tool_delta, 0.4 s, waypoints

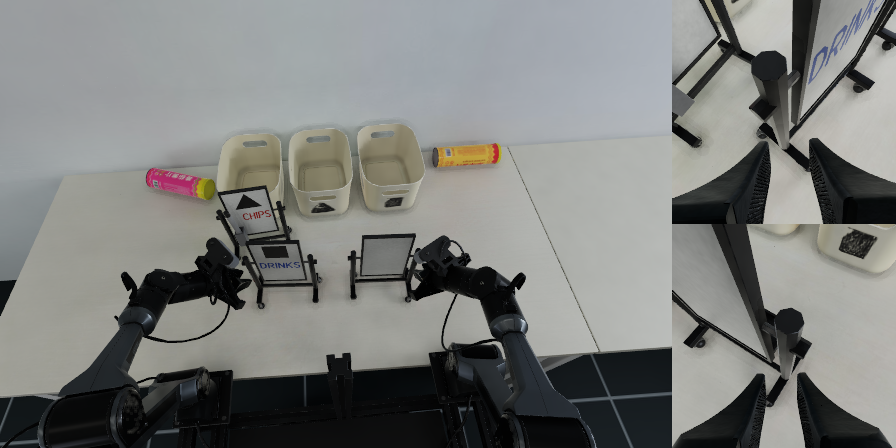R 184 787 377, -38 76 53, 82 1 57, 23. L -248 793 365, 46 77 43, 70 -2 -71, 26. Camera 941, -2 84 55, 100 3 0

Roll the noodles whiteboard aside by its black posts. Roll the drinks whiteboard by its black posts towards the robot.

R509506524498501501498 L510494523504501499498
